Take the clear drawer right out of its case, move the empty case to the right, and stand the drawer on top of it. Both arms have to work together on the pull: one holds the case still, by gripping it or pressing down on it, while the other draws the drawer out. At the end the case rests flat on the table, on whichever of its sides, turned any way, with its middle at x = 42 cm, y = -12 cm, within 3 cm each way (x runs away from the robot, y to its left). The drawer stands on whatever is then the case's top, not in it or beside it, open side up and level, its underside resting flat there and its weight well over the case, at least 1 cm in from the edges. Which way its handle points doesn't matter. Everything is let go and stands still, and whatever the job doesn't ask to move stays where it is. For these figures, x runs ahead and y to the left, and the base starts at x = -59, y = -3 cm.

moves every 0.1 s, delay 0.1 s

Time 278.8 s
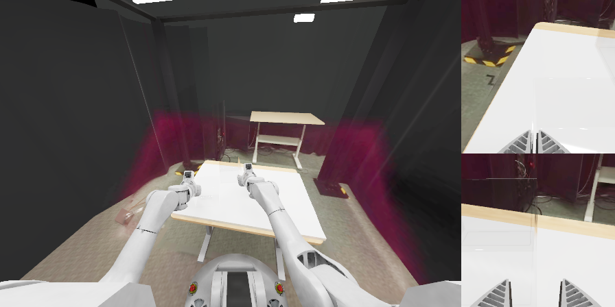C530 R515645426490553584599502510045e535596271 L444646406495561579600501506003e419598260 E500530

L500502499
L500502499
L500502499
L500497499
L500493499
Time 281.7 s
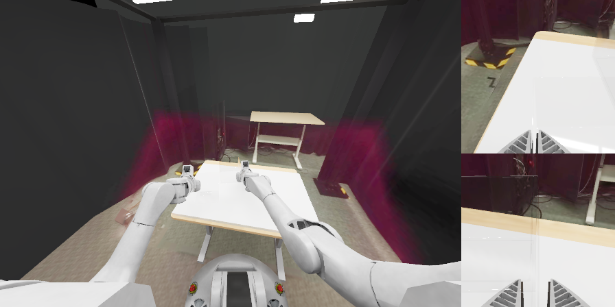C530 R514652442491553584600502510018e535587288 L444638406494562578600501506003e417597263 E500530

L501502499
L501502499
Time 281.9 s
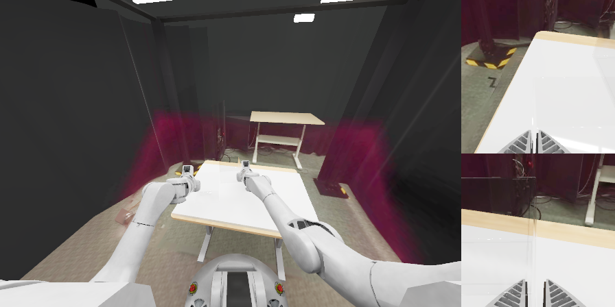C530 R514651442491553584600502509015e535586288 L444638406494562578600502506003e417597263 E500530

hold
R500501499500500499484
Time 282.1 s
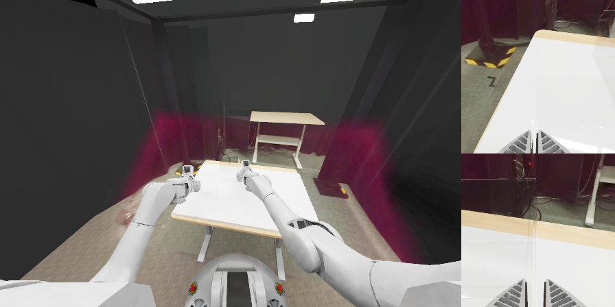C530 R514651442491553584600502510015e535586288 L444639406494562578600502506003e417597263 E500530

R500501500500500499484
hold
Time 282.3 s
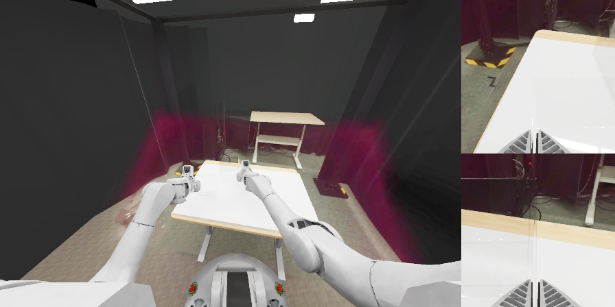C530 R514651442491553584600502510004e535586289 L444639406494562578600501506003e417597263 E500530

hold
hold
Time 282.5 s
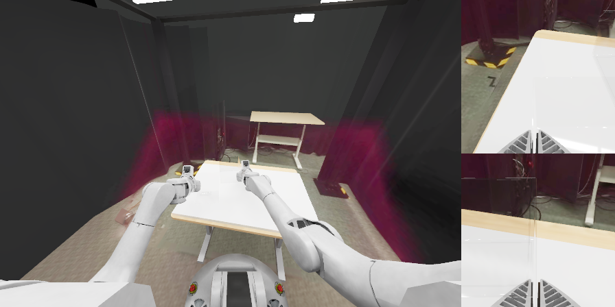C530 R514651442491553584600502510004e535586289 L444639406494562578600501506003e417597263 E500530

L499498500
L499496500
R501499498 L497491501
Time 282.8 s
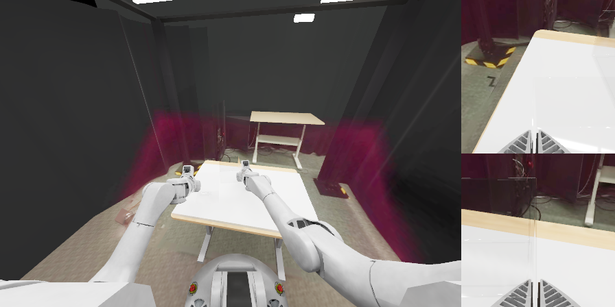C530 R514651442491553584600501510004e535586289 L444639406494562578600501506003e417597263 E500530

R502498497 L496487501
R508496492 L498486502
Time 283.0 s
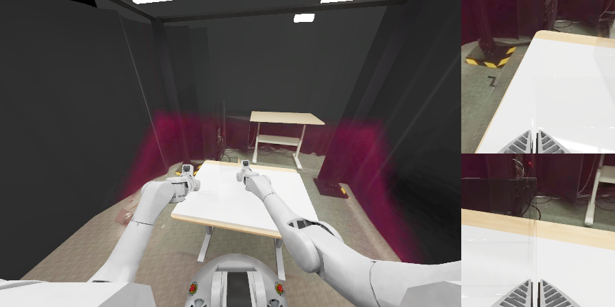C530 R514651442491553584600501510004e535587288 L444637406494562578600502506003e417597264 E500530

R514493488e516516486 L499486501e494496504
R521496481500501500496e519520478 L500486502e492495504
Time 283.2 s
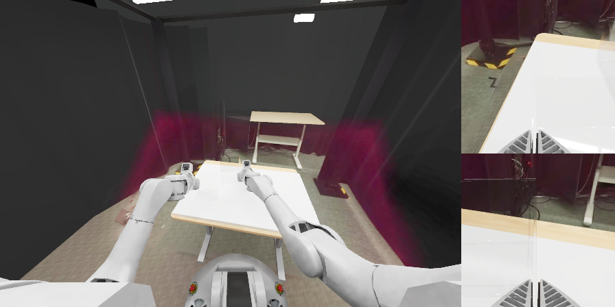C530 R516650440491553584600501510004e537589286 L444635406495562578600501506003e417597265 E500530

R531499476500503500496 L498487502
R537502468500505501496 L502488502
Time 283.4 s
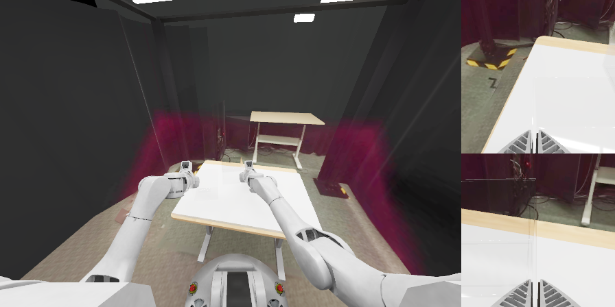C530 R520649436492553584600501509004e540593282 L443632407494562578600501506003e415596266 E500530

R541502462500507500496 L504487503501501500498
R545504457499509500496 L505486504
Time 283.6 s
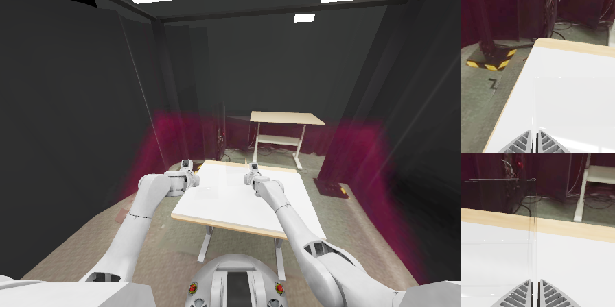C530 R528649430496553585600501505004e543596275 L444630407494562578600501506003e416596267 E500530

R546504455499509501496 L506486504e495495509
R547503455500509501496 L507486505500501500498e494493511
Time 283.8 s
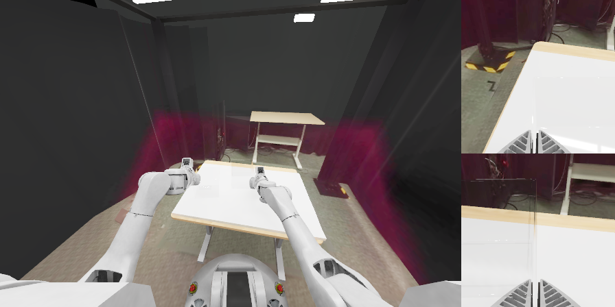C530 R538649422501553585600501498004e544600266 L445628407495562578600501505003e416595268 E500530

R546503455500509500496 L504486506
R542503458500508500496 L507487505500502500498
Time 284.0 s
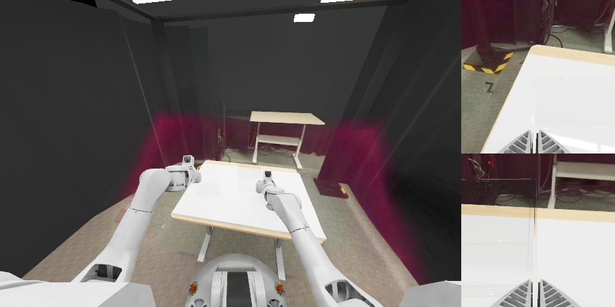C530 R550649411508553585599501490004e546603256 L447625409495562579600501505003e415594271 E500530

R539502461500508501496 L512488505
R532501469500506501496 L511488506
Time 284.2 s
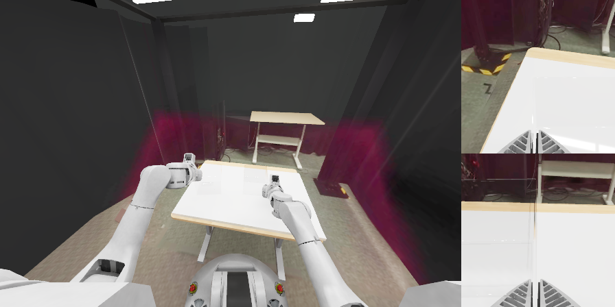C530 R556649405512553584599501485004e546603250 L449623409496562579600501504003e416594272 E500530

R524501475499504500496 L512488506500501500498e501495513
R515501484 L515489506500502500498e499494513
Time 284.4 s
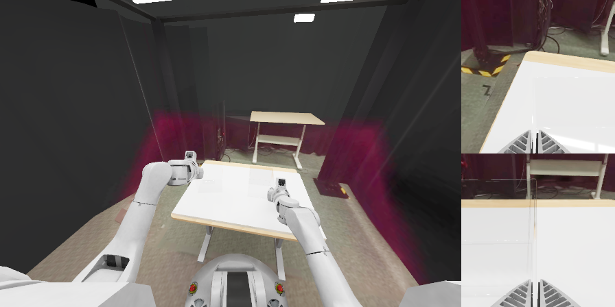C530 R562650399515553583598501481004e547604245 L451621410497562578600501503003e417593275 E500530

R511501490 L510488508501502501498
R507503494 L513489508
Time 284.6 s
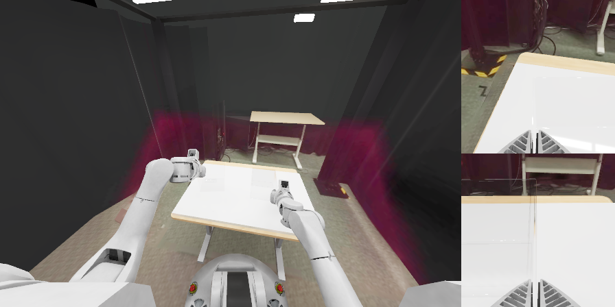C530 R565650396516554583598501480004e548604243 L454619411498562579600501502003e417592277 E500530

R506504495 L515490507500502500498
R504503497 L517491507
